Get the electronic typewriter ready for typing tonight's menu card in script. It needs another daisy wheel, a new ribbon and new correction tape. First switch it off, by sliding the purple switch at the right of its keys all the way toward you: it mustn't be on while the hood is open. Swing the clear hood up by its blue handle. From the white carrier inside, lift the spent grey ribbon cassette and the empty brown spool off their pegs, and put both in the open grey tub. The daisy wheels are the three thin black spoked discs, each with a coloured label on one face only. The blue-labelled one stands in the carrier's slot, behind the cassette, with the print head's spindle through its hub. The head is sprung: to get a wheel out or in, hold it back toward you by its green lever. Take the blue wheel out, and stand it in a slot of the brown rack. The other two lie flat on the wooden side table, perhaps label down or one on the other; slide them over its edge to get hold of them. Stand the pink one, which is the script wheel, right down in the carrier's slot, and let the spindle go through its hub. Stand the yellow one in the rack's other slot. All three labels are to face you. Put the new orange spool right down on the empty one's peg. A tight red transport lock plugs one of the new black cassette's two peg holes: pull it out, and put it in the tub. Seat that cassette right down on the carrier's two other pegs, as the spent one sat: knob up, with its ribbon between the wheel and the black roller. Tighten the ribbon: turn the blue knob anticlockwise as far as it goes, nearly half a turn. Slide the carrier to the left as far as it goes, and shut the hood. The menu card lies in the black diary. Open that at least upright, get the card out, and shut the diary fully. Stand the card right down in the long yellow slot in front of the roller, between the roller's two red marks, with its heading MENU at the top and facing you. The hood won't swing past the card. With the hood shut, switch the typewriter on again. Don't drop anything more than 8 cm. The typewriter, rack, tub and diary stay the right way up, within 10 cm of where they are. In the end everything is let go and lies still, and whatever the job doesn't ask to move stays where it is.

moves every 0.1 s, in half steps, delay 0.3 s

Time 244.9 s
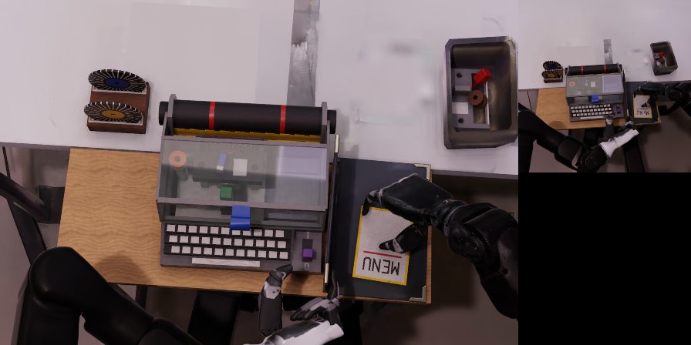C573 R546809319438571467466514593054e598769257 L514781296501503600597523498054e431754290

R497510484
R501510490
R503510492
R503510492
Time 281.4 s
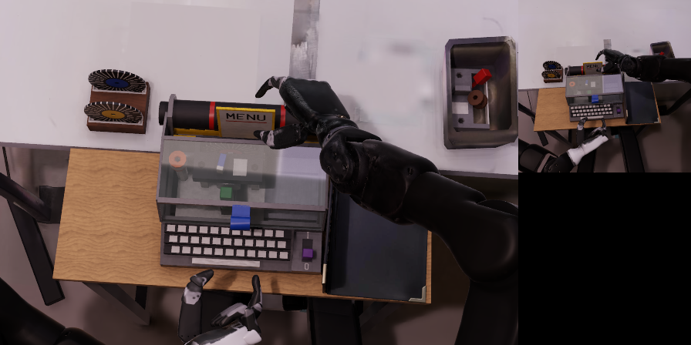C573 R501774352415552506510504599052e559706292 L486781294500503600597523499055e403752285

R522428504502480502500
R532430500502474502500
R539434491502468502500
R544442477504466500500
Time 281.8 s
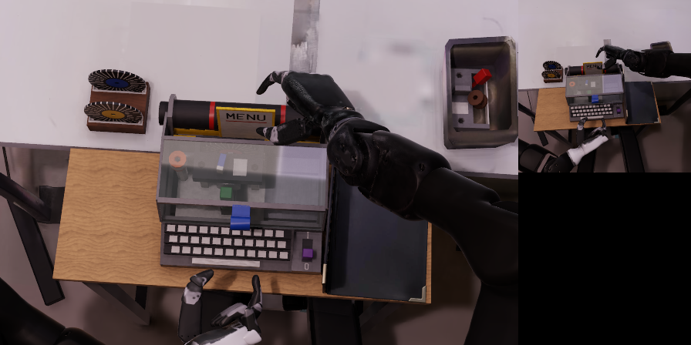C573 R502764351414551498501506600052e562701289 L486781294500503600597523499055e403752285

R548452468504466498500
R547464458504466496500
R549474456506466496500e556504478
R548486450508466493500e560512477
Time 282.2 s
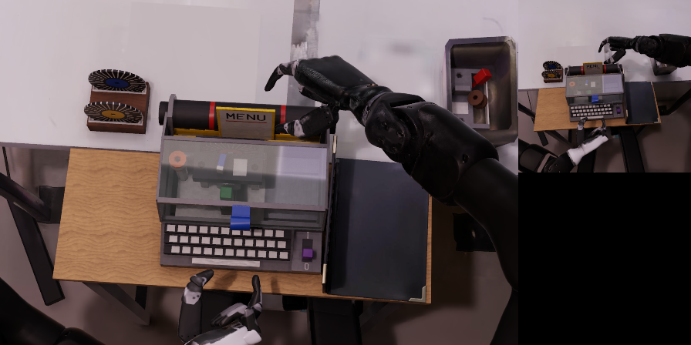C573 R509753346418552476475505597052e570697286 L486781294500503600597523499055e403752285

R546494448510470493500
R546506446511470489500
R540510445513468489500e551514478
R536514451517472487500e551522478
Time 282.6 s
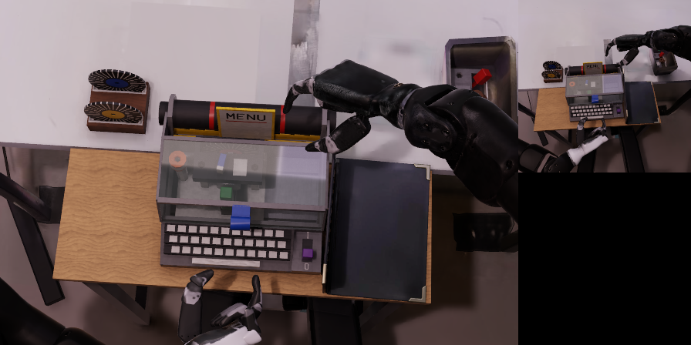C573 R517748338429558461452500588052e579696282 L486781294500503600597523499055e403752285

R535516455517474489500
R535528455517476485500
R531532460521478484500
R525532462523478484500e539522479
